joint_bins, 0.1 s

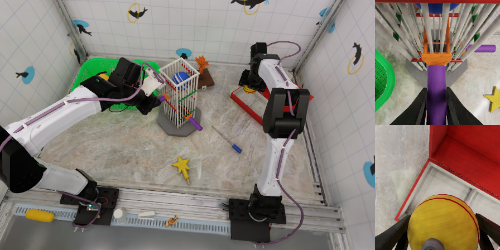R joints 3 127 109 -51 7 18, 521 -299 97, 38 -11 -92, -28 -96 0, 64. L joints -32 80 69 -40 9 11, 307 87 213, 46 -47 -76, -71 -70 0, 18. Camera -156 -47 829, 52 2 -85, 8 -100 2

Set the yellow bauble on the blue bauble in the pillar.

129 123 124 129 127 125 165 128 128 128 128 128 128 1
